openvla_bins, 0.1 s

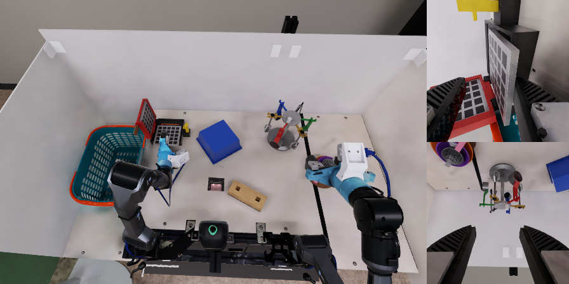R 330 55 654, 5 -35 94, -100 -3 5, 63. L -214 -10 1009, -10 -65 75, 0 75 66, 59. Camera 1077, -1 -50 -86

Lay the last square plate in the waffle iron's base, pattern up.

128 128 128 128 128 128 170 128 128 128 128 128 128 202
